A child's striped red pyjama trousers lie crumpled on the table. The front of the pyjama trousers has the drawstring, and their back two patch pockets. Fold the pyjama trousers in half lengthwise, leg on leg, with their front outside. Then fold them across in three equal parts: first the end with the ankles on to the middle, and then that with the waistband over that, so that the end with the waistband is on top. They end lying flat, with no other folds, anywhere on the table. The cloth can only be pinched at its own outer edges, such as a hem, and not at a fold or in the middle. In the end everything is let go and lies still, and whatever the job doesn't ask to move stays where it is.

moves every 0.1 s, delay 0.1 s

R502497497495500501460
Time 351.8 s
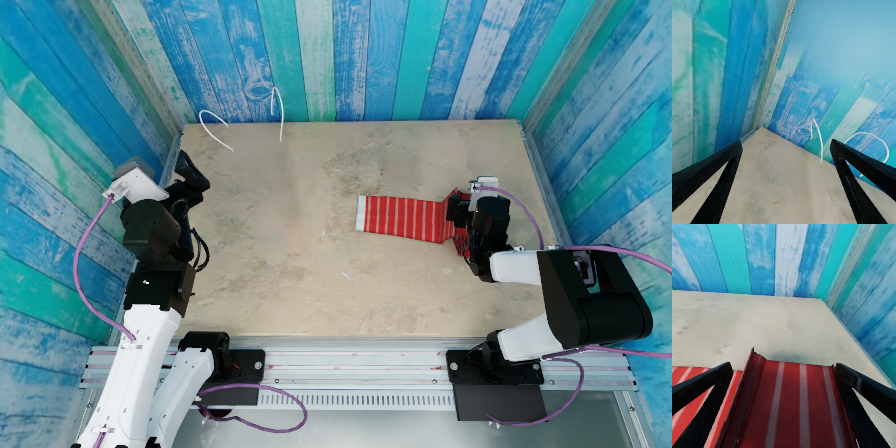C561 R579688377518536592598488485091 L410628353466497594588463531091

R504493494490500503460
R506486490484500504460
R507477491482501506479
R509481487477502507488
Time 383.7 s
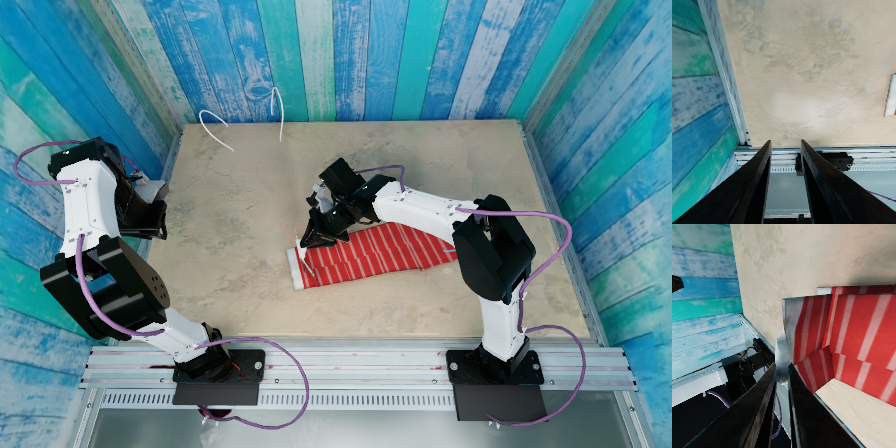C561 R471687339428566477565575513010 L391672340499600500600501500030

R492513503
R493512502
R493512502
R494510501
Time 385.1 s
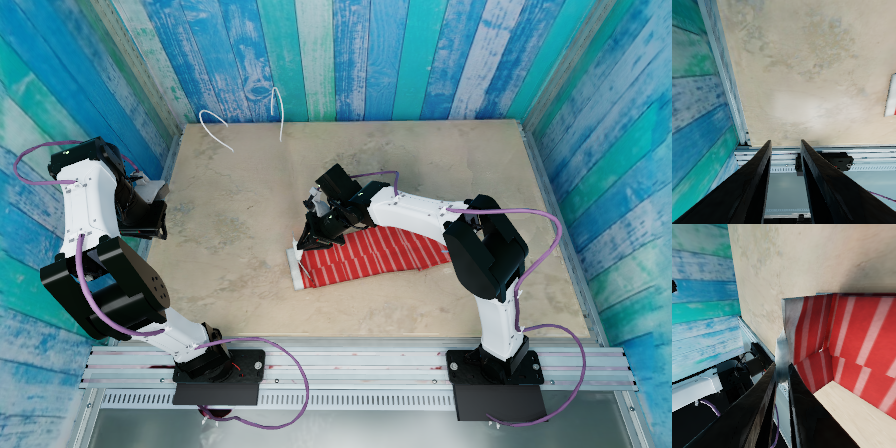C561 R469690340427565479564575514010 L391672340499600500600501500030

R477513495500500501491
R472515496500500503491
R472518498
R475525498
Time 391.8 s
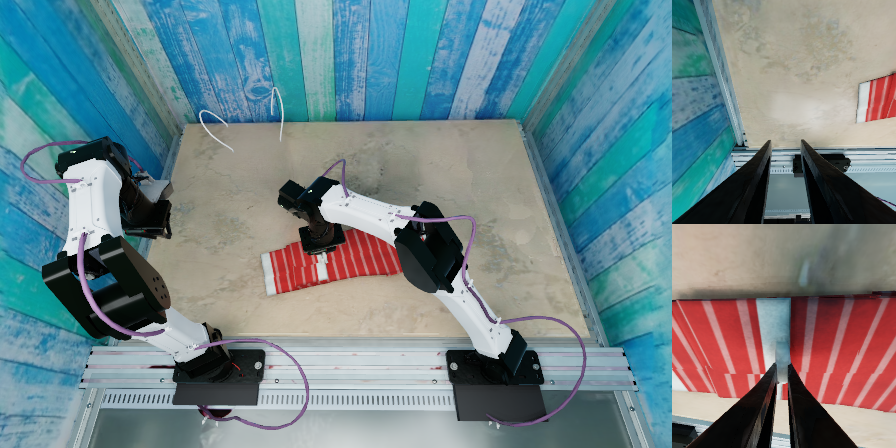C561 R482709346498600498597503524009 L394674341500600499600500500030

R508502499 L536505501502495501500
R507501499 L543506501503494501500
R507501499 L533503501502495501500
R507501499500499498522 L532504501502493501500
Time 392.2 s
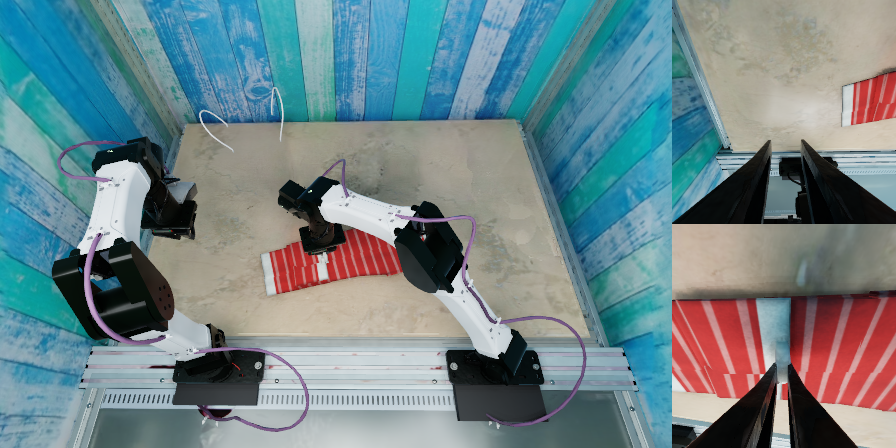C561 R482709346498600498597502524009 L406677342500600498600500501030

R506501499500499498522 L534505502502493501500
R504499500500500499518 L543508501502493501500
R501497501 L533505499502495501500
R501485501 L531505500503493501500
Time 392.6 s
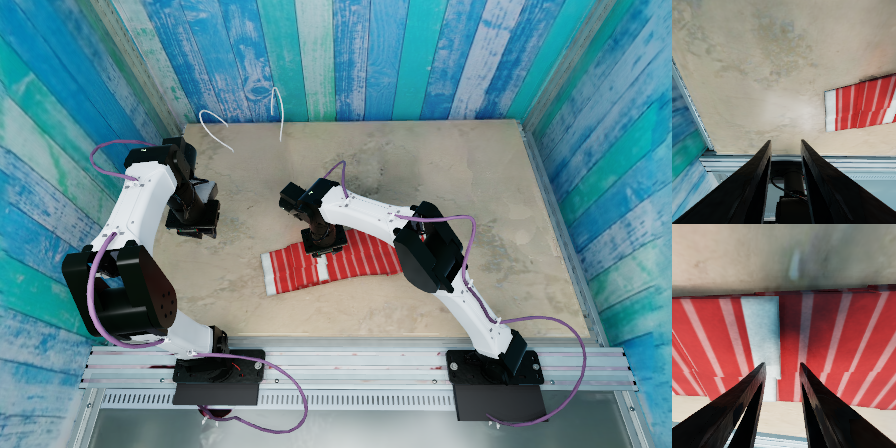C561 R484710345501600497597500524030 L417680344499600498600501504030

R502474501 L533505500503492501500
R502463502500500500500 L541508501502493501500
R499464505 L531505500502495501500
R507461507502500503500 L530507500501493501500
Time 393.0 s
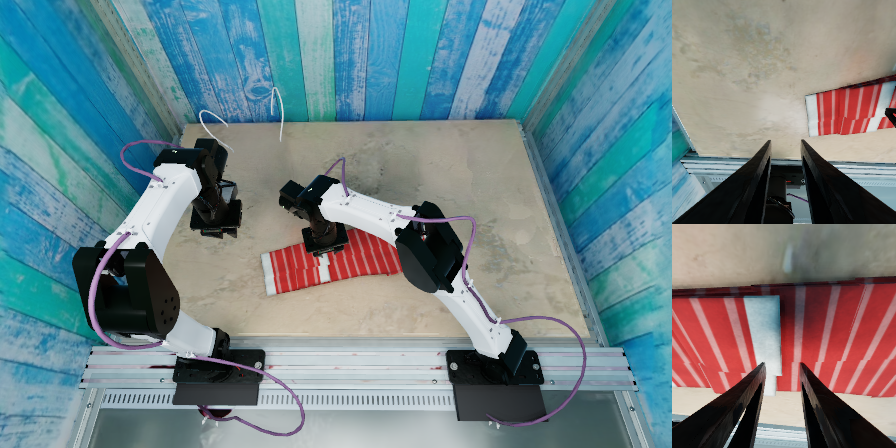C561 R485706345502600496597499524030 L429681345499600500600501507030

R519464506 L532510500500492501500
R525458508502499503500 L541514500499493501500
R519464506503499504500 L531513500499495500500
R523472505503498504500 L530512501499494500500
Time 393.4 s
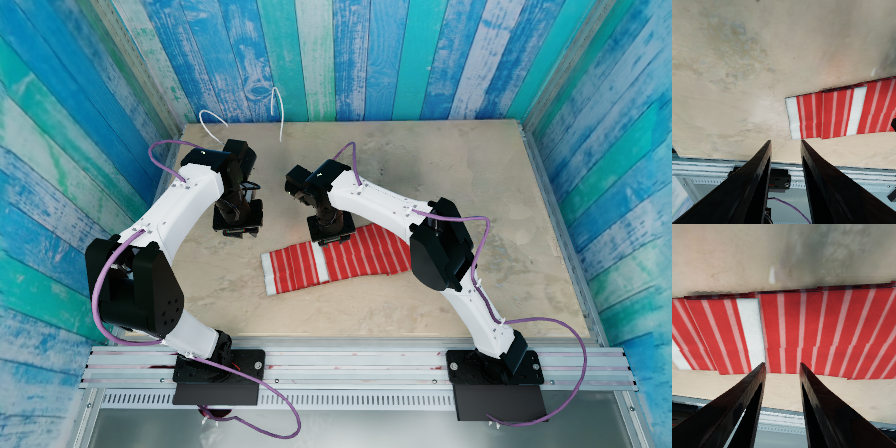C561 R490697347501600497597500523030 L440683346499600500599501511030

R528480505503498504500 L533511502500493500500
R534483508504498505500 L542513503500493501500
R520483513506499507500 L533508503501495501500
R517483516507498507500 L533506506502494500500
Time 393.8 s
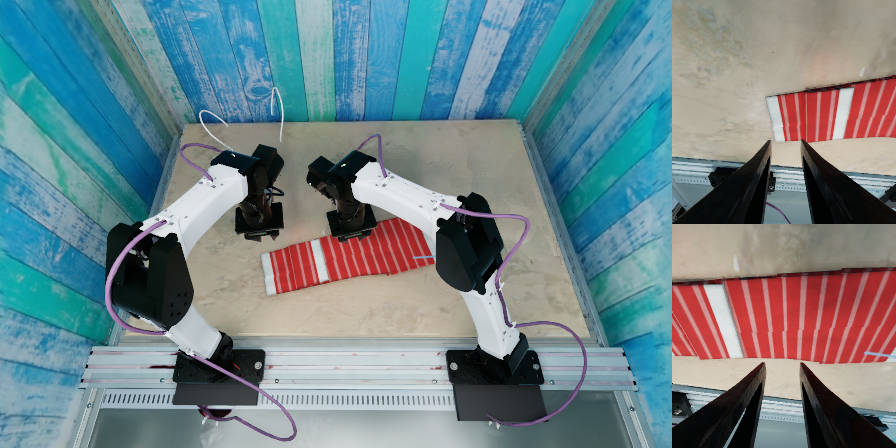C561 R502692347503600496597498522030 L450687346498600498599502514030

R517485516506497506500 L535505507502493500500
R527488514504497505500 L542508508502493500500
R520489514504498505500 L534507504501496500500
R519489514504498505500 L531507503501495500500
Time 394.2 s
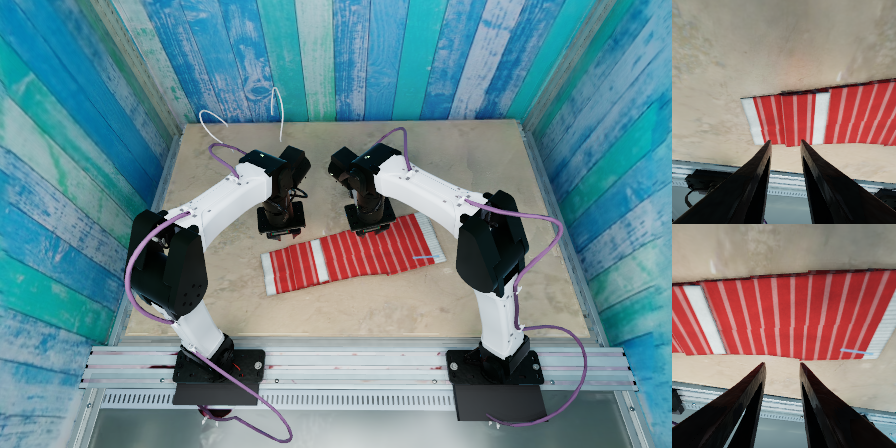C561 R512689349502600496598499522030 L461690348498600499598502518030

R515490512504497504500 L529505504501494500500
R517492510503497504500 L531506505501495500500
R517492511503497504500 L530506502501496500500
R511492510504497504500 L521505500501497500500
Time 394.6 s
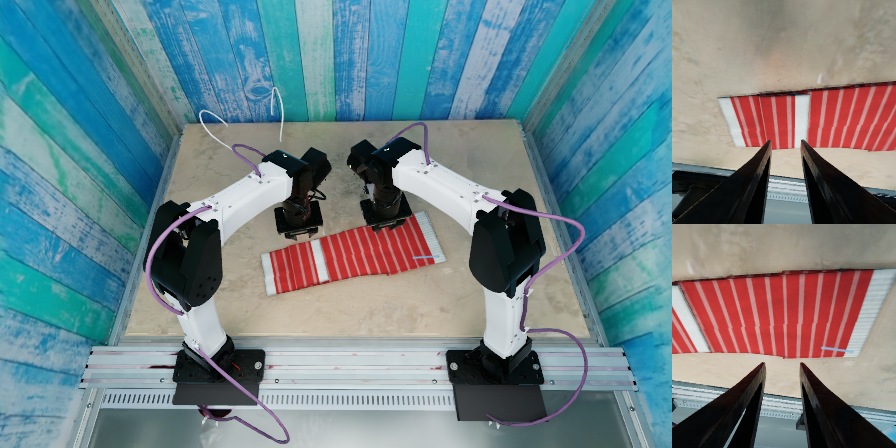C561 R520688351502600496597499522030 L470692349498600499598502522030

R506492509504497504500 L516503500501497500500
R504493507503497504500 L515503501
R504494508503498503500 L515503501
R504494508503499503500 L515503500500499501500
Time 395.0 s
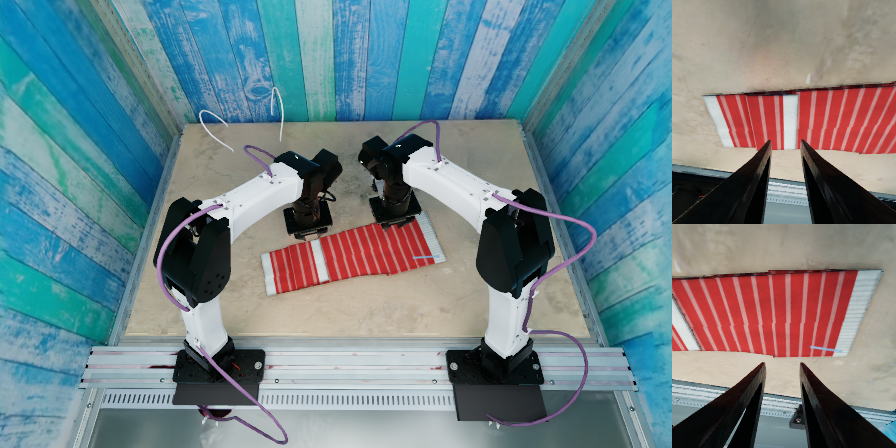C561 R525688352502600495597499524030 L474693350499600500597501525030

R504494506503499503500 L513503499
R504494505503499503500 L513503499
R505493505503499503500 L511503497500499501500
R503493506503499503500 L509503497
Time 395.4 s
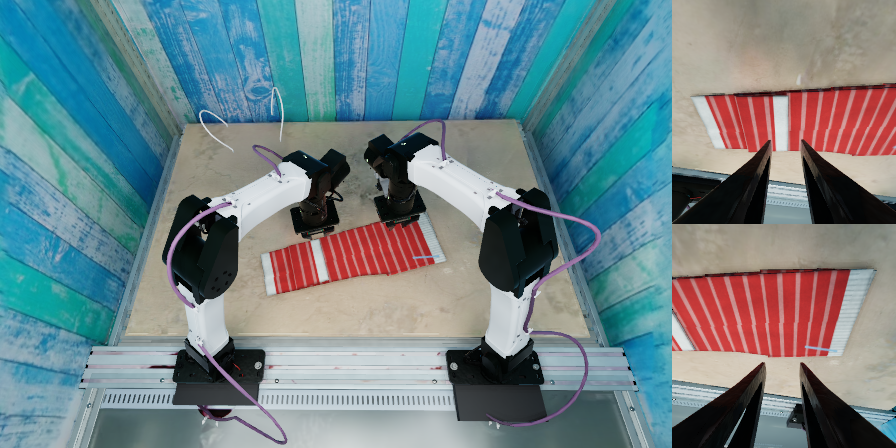C561 R527688353502600495597499523030 L478694351499600500597501526030

R500493506503499503500 L506502497
R497494505503498503500 L505501498
R496494504503499503500 L504501498
R496494504503499503500 L504501498
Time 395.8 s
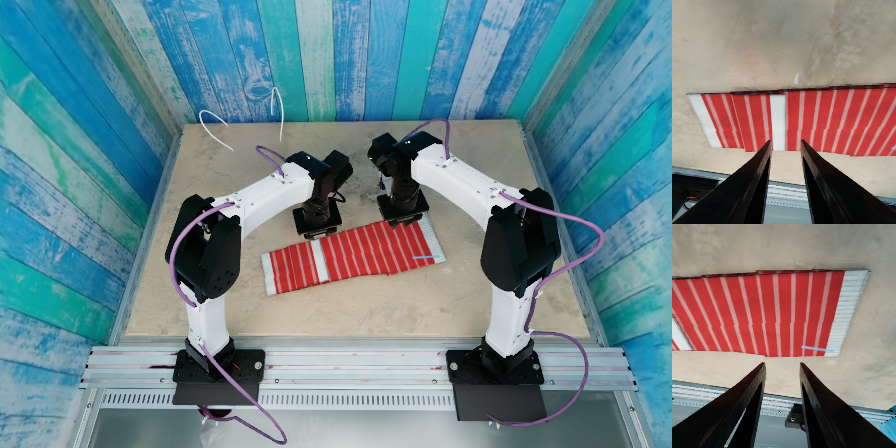C561 R529688354502600495597499524030 L479694350499600500596501527030

R496494504503499503500 L503501498
R496494504503499503500
R497495504503499503500
R497497504502500502500
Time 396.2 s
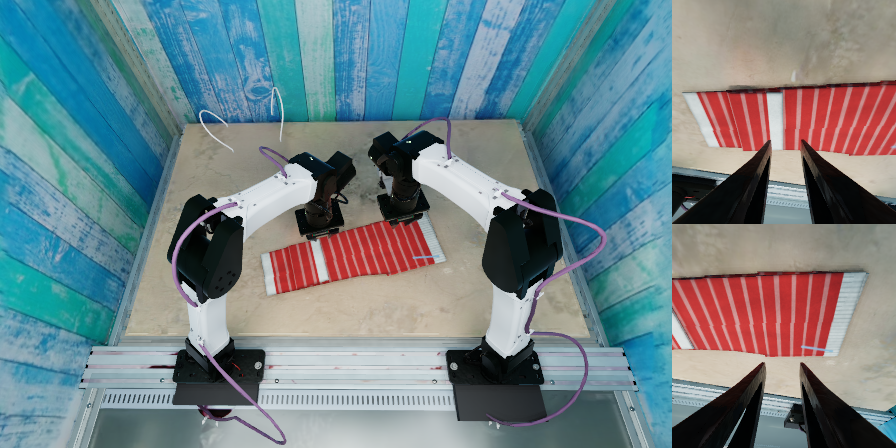C561 R528687354502600496597499525030 L480694350499600500597501526030

R497499503
R497501503
R497501502
R498501502
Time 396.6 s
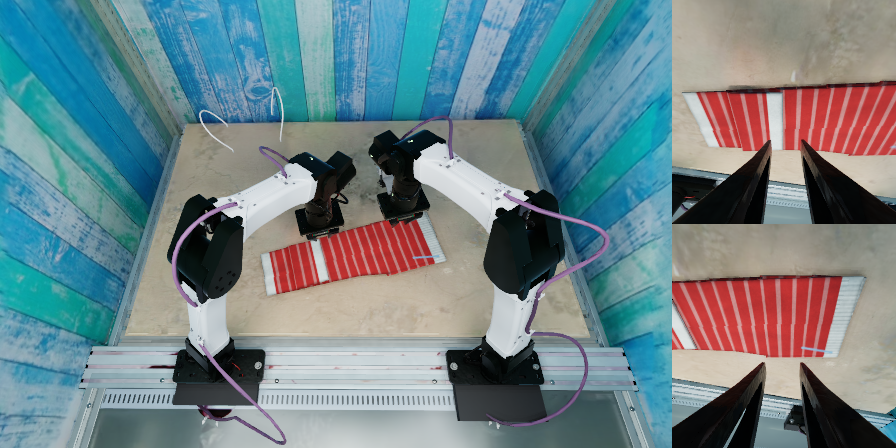C561 R528686354501600498597500525030 L480694350499600500596501526030

R498501501
hold
hold
L497512490
L496521482500501500500
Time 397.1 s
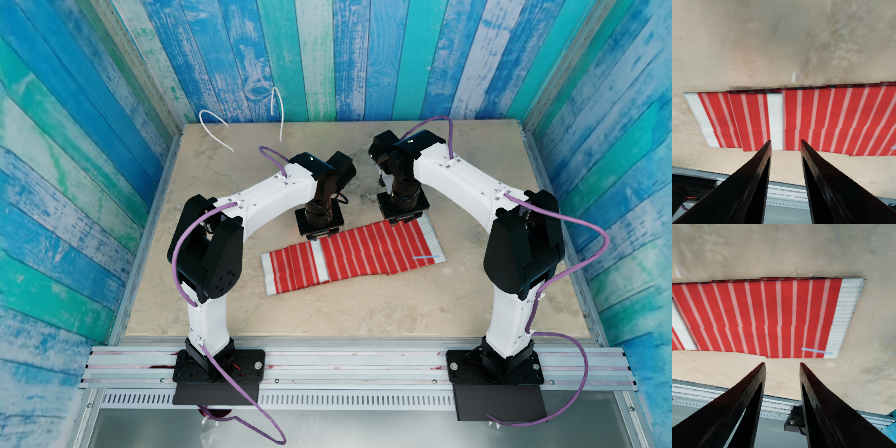C561 R528686354500600498597500525030 L480694350498600500596502526030

L494525478
L498520488
L503511500505500496500
L504508505506500495500
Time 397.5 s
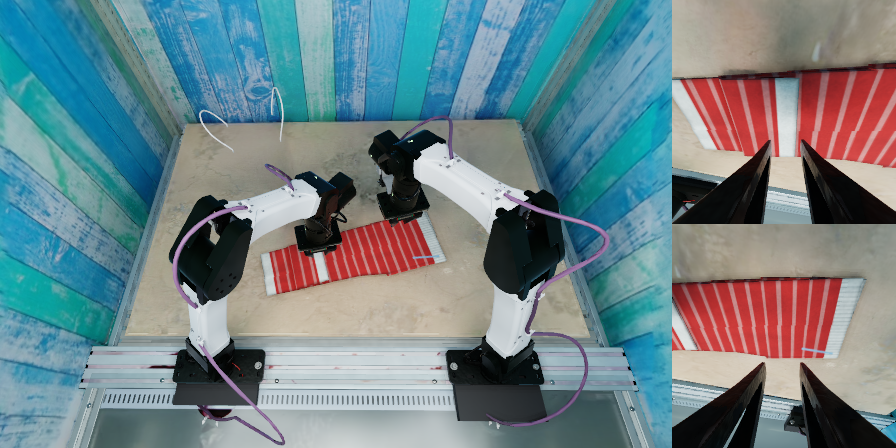C561 R528686354500600498597500525030 L478704343494600496597507524030

L503508504504500496500
L501507502503500497500
L501506502503500497500
L499508500
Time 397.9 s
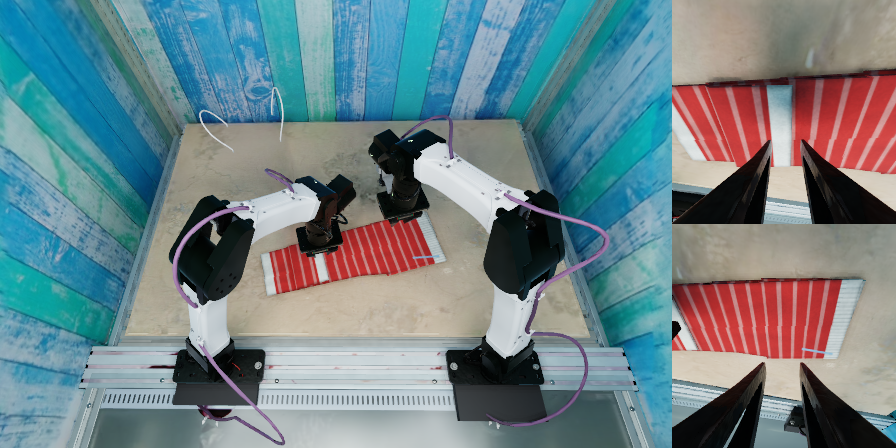C561 R528686355500600498597500525030 L479707344496600499597504525030

L499510499
L499510499
L499510499
L498508498
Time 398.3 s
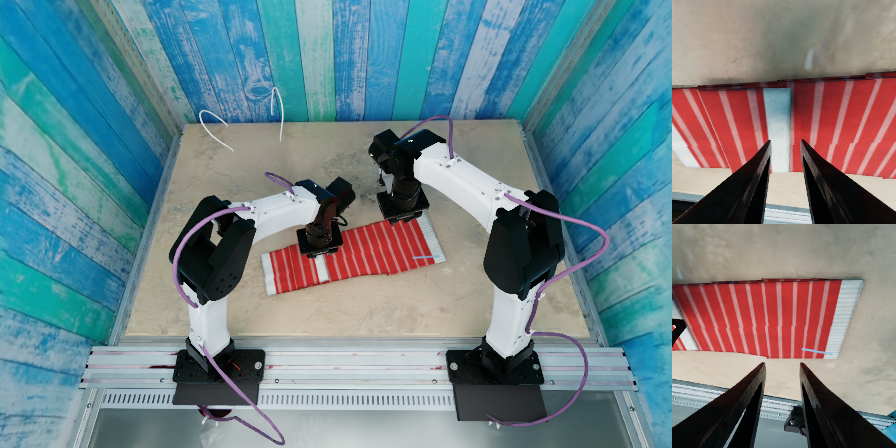C561 R528686355500600498597500525030 L479709345498600500597502525030

L498507498
L497506497
L497506497
L496506497
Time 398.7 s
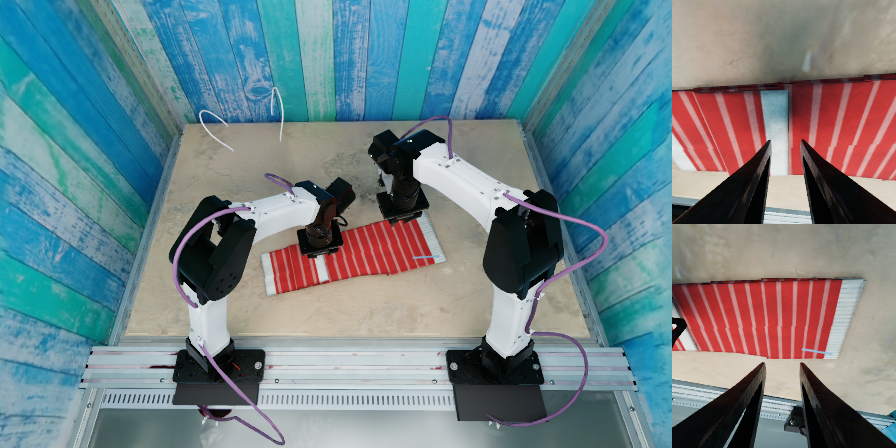C561 R528686355500600498597500525030 L480709345498600501597501525030

L496505496
L497504497
hold
hold
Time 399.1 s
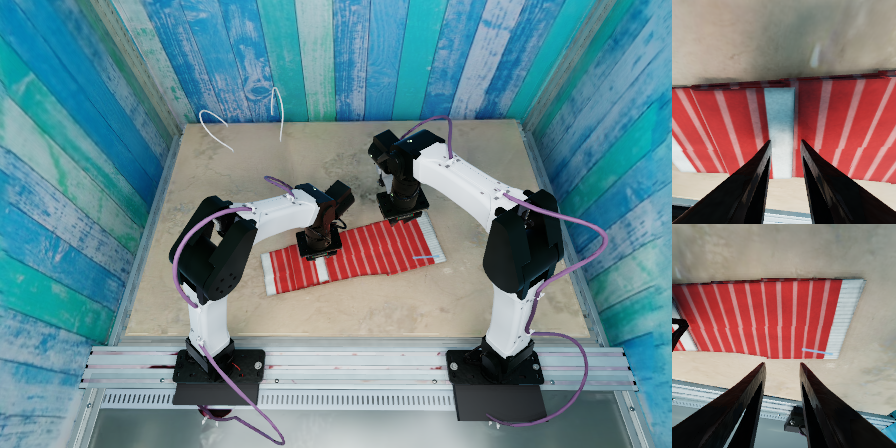C561 R528686355500600498597500525030 L479711344498600500597502525030

hold
L500499500500500500470
L500499500500500500470
L500499500500500500489
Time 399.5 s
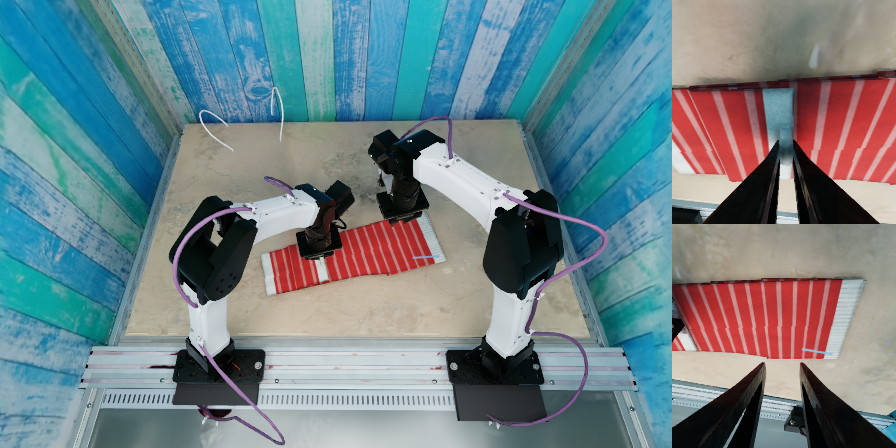C561 R528686355500600498597500525030 L479711344498600501597502525012

L500499500500500500490
L500499500500500500490
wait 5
L499488500500500498490
L497477499501500495490
L492464497502500491490
L487452495503500486490
L477452491502501483490
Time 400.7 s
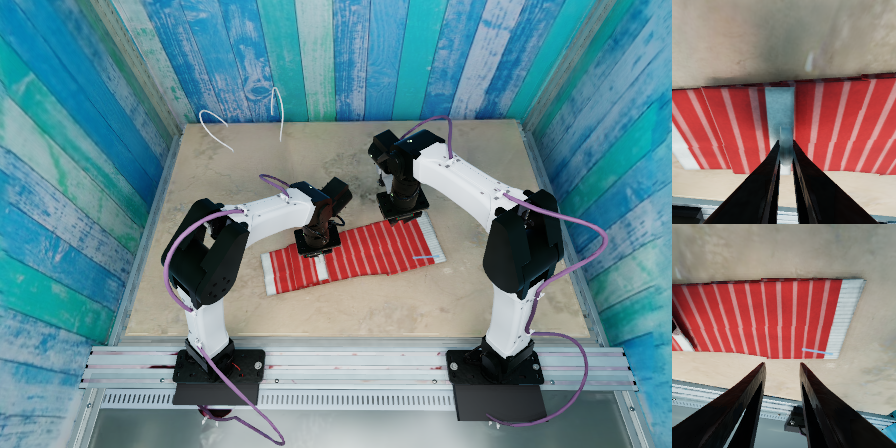C561 R528686355500600498597500525030 L478706345502600504597497526011

L472459486501502481490
L468471482501504480490
L467478481501505478490
L481484486501506482490
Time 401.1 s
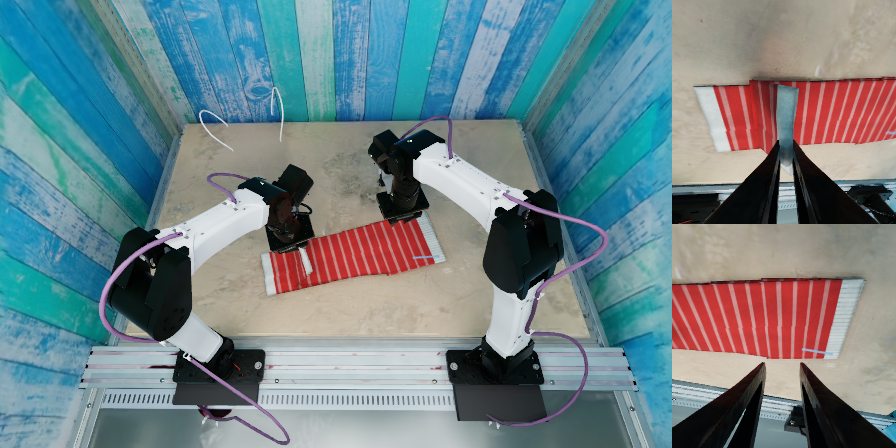C561 R528686355500600498597500525030 L466694342517598509594481529011

L483488490504507480490
L481492490505508477490
L485495490505507480490
L484496495508507479490
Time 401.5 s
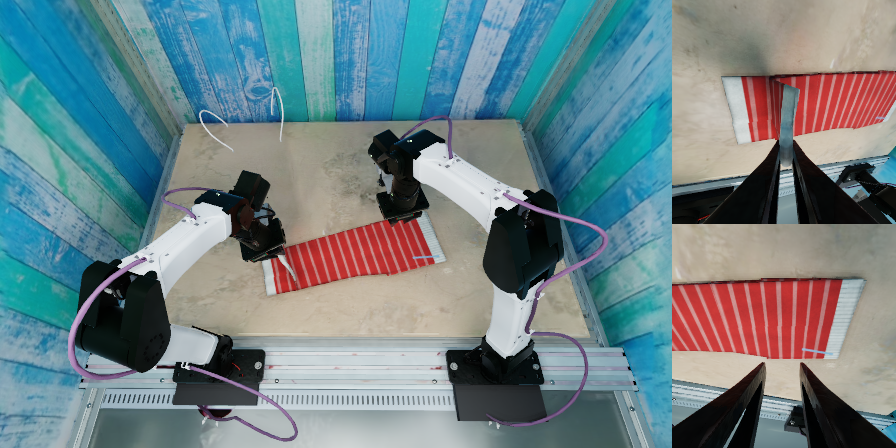C561 R528686355500600498597500525030 L454693338532594508589467531011

L486501496510508477490
L489501497509507479490
L490506498510507479490
L493512496510508479490
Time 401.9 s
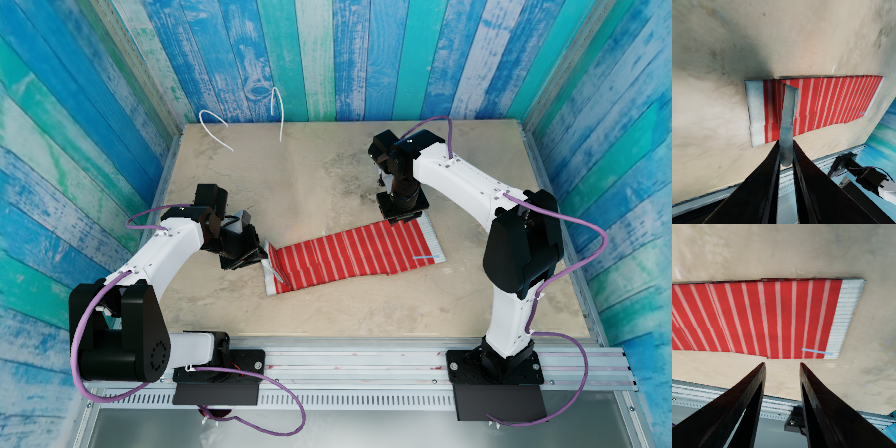C561 R528686355500600498597500525030 L446695336547587514582451529011

L494513495508507481490
L495516495507506483490
L499517495506506486490
L502511500508506485490
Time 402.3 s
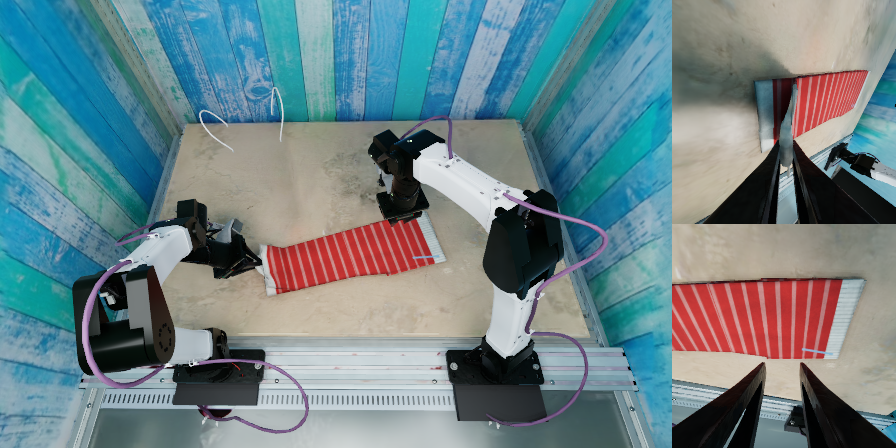C561 R528686355500600498597500525030 L441701334560579515574438526011

L502505505510505486490
L504501505509504488490
L505500504508503489490
L506501503507502490490
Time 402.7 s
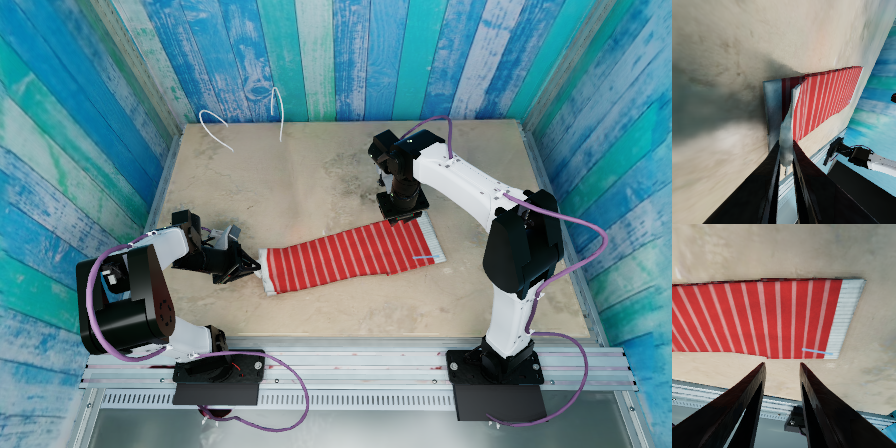C561 R528686355500600498597500525030 L440705334567573516569432522011

L505503503506502489490
L504504502506502490490
L503504502505501490490
L504502501505501492490
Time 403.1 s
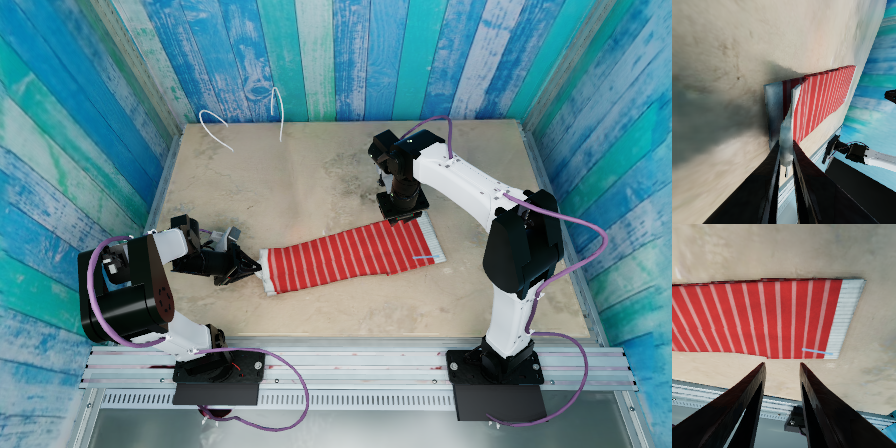C561 R528686355500600498597500525030 L440707334571568518565427520011

L504500501504501494490
L504499500503501495490
L504498500502501495490
L504498500502500495490
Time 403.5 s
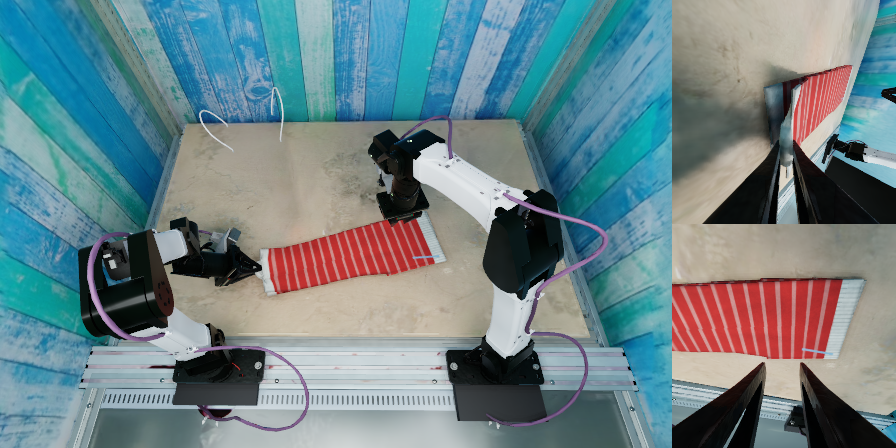C561 R528686355500600498597500525030 L440708334573566518564425518011

L503498500502500495490
L503497501502500496490
L503497501502500497490
L503497502502500498490
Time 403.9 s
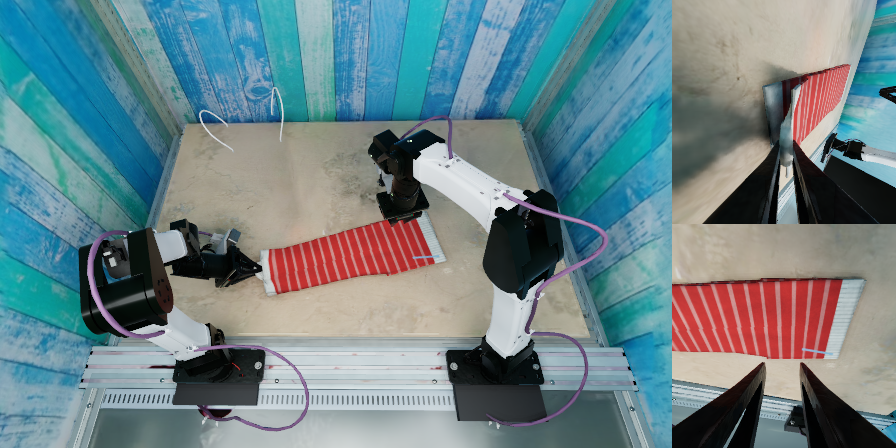C561 R528686355500600498597500525030 L440709334574565519562424518011

L502497501
L501497501
L501498501
hold
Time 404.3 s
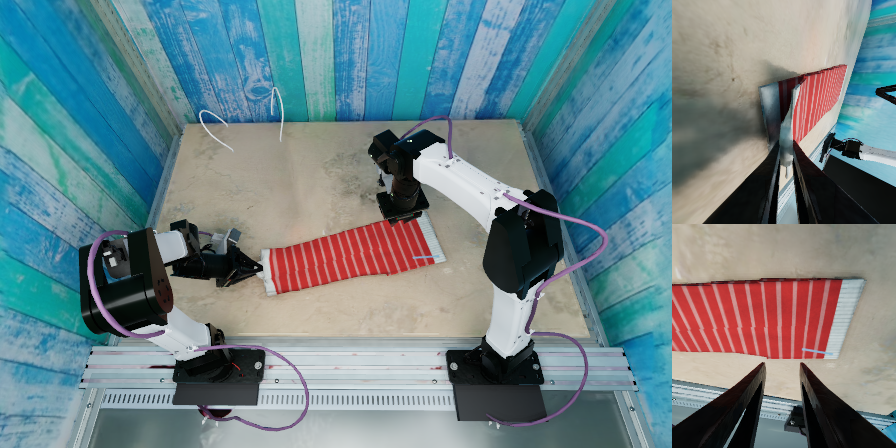C561 R528686355500600498597500525030 L441708334575563519561422517011

hold
hold
L500499500500500500520
L500499500500500500520
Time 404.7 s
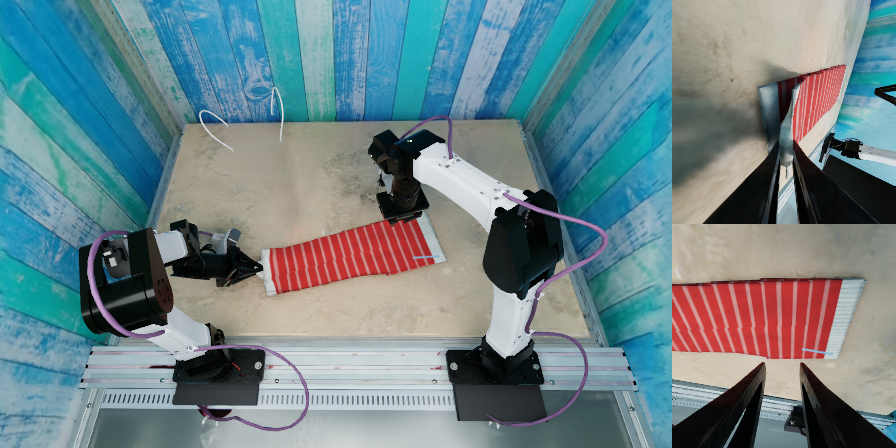C561 R528686355500600498597500525030 L441708334575563520561422517013

L500499500500500500516
hold
hold
hold
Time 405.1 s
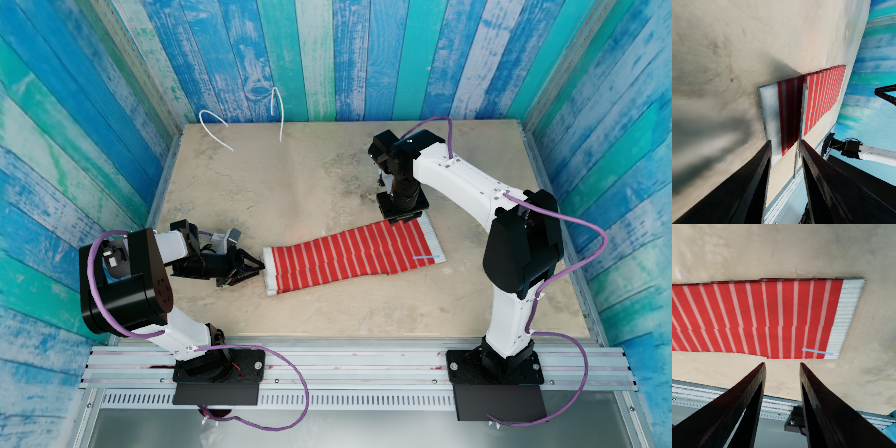C561 R528686355500600498597500525030 L441708334575563520561422517030

L495493499499500507500
L491487498498500513500
R487502497503499500508 L489481497494500520500
R473504495505499499508 L489480496489499524500
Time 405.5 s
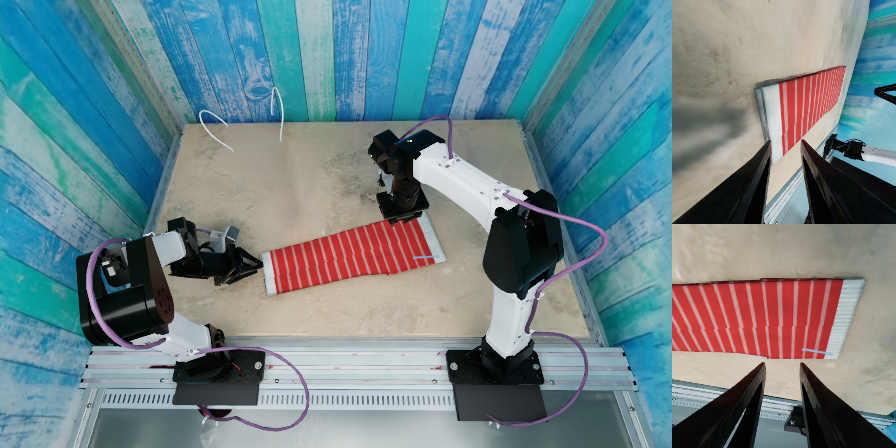C561 R528686355500600498597500524032 L440705335572566522564425514030

R461507493507499498505 L491486494485499525500
R453509494510499498500 L490491491483497524500
R456507500512501498500 L489496490483496522500
R457504504514502500500 L488495491485496523500
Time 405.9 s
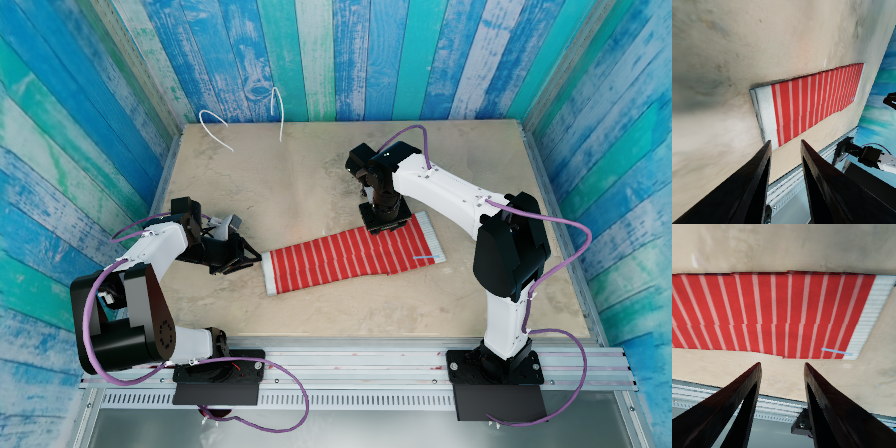C561 R517689349502600500596498528038 L440698335559580516578440516030

R457503506515503501500 L488492493488496524500
R457503506514503501500 L488490495491497524500
R455504505514503501500 L487487496494496524500
R454504505515503501500 L485485496496495525500
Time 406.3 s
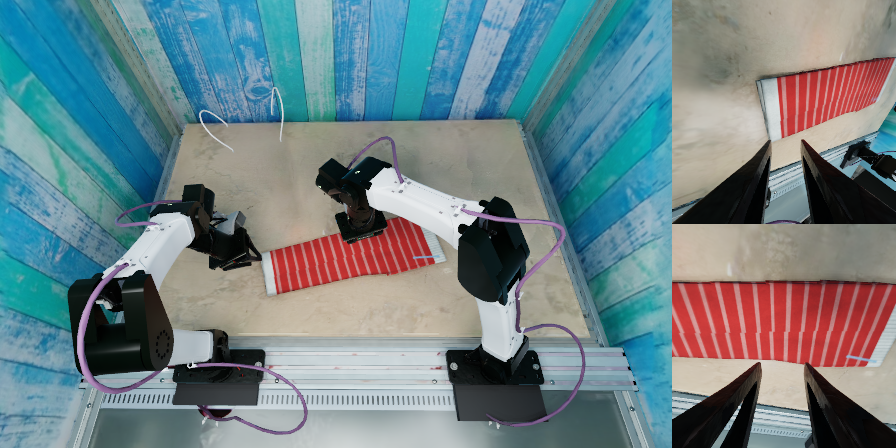C561 R504691347503600508596495528038 L440695335544589508587455519030

R455503503515502502500 L485484496497494525500
R454503503515502503500 L472480499499495524500
R454503503515502504500 L460478501500497524500
R455503504515503504500 L454478502501498524500
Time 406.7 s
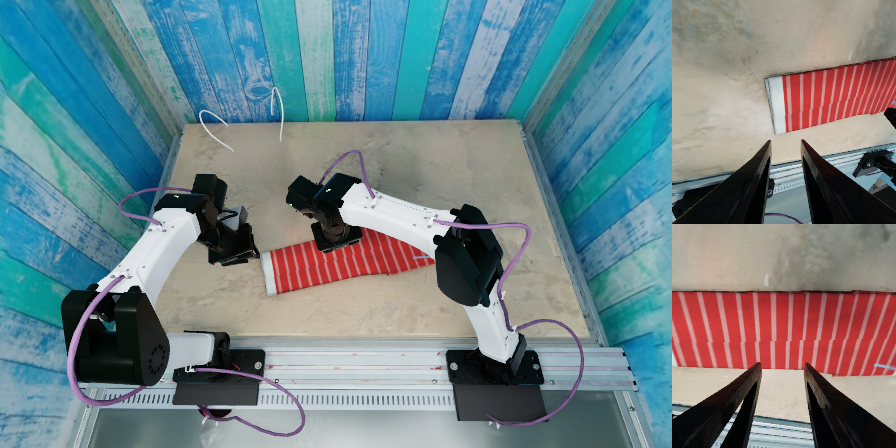C561 R491693344502599517596493528038 L439689334528596508594471519030

R455503503514503504500 L448480502500501522500
R455502503514503505500 L444482501499504520500
R455502503514502506500 L441482502498506518500
R467500505512502505500 L455489500497506515500
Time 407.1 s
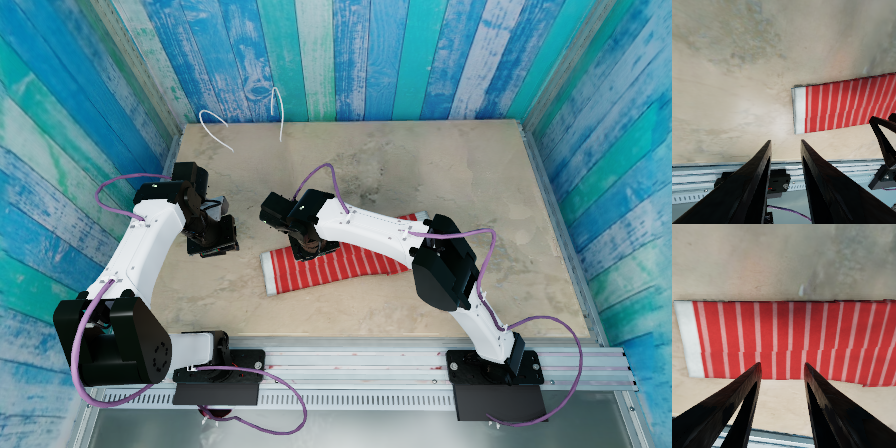C561 R478696342500597525596493527038 L427682336515598511597483520030

R466500504512502505500 L457492499495508513500
R463500504512502506500 L455492498493509512500
R456501502513502507500 L446489501493508513500
R465501501511502505500 L457492500494507511500
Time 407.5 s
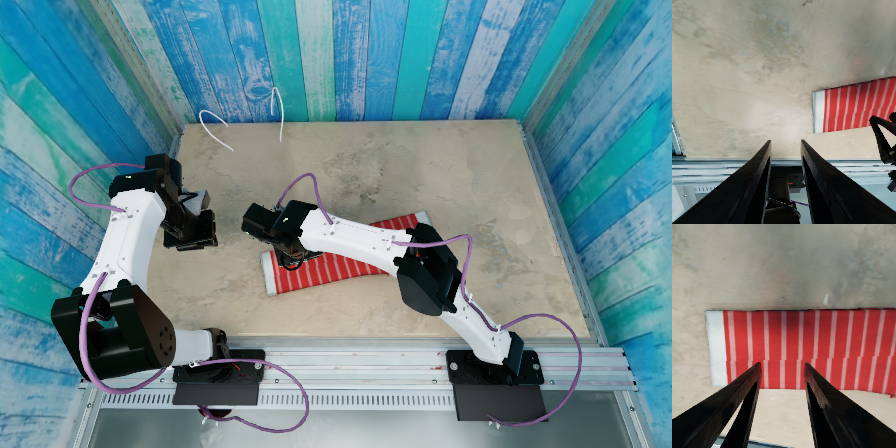C561 R468697341497595532596495526038 L416678338509599510598490515030

R466501501511502505500 L460493498493509510500
R469499503510502506500 L462493497493509508500
R470499503510502506500 L459492499493508508500
R474500501509501504500 L462494498493507508500
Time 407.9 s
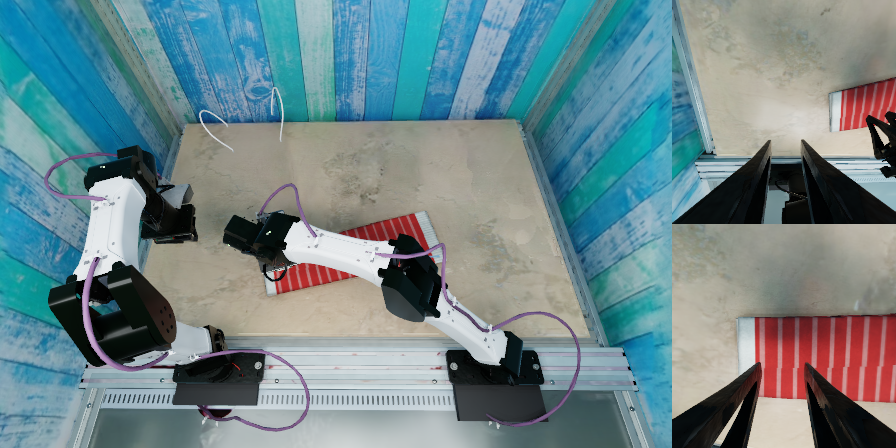C561 R458699339492593537597498526038 L405675340505599509599494509030

R479499501508501503500 L472497495493506507500
R483499502508501503500 L475498494493505506500
R486499502507502502500 L477498494493504506500
R487499503507502502500 L477497496493503506500
